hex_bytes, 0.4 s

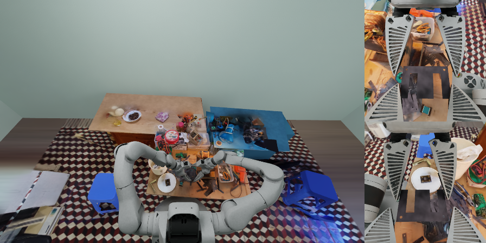R 117 1203 452, -57 82 -6, -10 0 100, 118. L 75 1201 448, 49 87 7, 11 1 -99, 99. Camera 1460, 1 76 65, 100 -2 0

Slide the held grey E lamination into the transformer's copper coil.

8017FB8047F57FE81414B800800800800800800336
